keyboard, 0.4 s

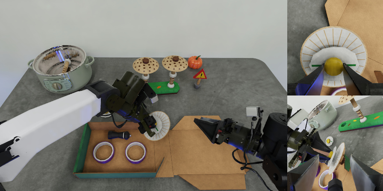R 167 409 251, -72 27 63, 64 61 47, 45. L 27 492 294, 53 83 14, 43 -12 -90, 26. Camera 605, 0 76 65, 100 0 0

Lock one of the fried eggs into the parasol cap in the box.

R> d30 f9 s18 i11 l22 L> a37 r14 s40 k8 q9 j21 x26
